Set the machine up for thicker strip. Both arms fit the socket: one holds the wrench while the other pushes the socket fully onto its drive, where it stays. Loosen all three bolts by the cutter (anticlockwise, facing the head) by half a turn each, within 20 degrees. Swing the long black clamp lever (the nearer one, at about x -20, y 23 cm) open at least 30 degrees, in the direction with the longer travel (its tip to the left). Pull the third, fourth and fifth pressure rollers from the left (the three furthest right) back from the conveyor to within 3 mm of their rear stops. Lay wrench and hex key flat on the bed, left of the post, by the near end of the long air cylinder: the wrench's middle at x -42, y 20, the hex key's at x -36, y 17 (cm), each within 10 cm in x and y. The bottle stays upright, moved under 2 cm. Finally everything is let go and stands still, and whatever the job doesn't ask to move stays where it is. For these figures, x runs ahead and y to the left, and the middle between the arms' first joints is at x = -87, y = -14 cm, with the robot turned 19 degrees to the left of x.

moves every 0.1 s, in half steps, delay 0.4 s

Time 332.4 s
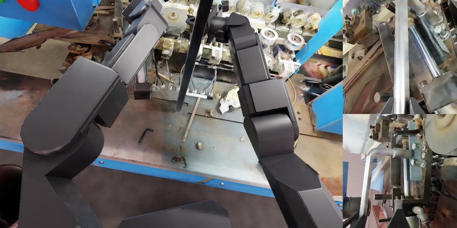C563 R524603392419528551534594502000e585604295 L482598383472553580568570478013e463569274

L472484520502510504490
L472484518502506504490
L480482516504504502490
L482484516504502502490
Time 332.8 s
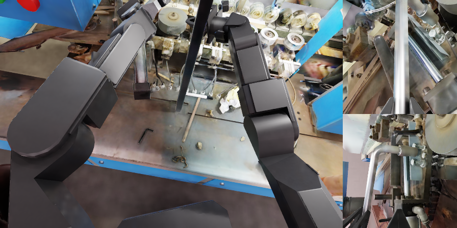C563 R524603392419528551534594502000e585604295 L481600385484552584561572467013e459569273

L478484516504502502490
L476484518504502504490
L479480512
L481478508502494500490
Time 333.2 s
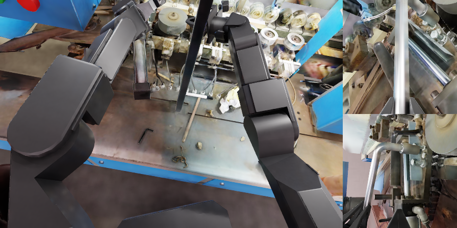C563 R524603392419528551534594502000e585604295 L479600387490552585556574462013e460568273

L481478506504494500490
L481478506504494500490
L484478505504494500490
L484478505504494500490
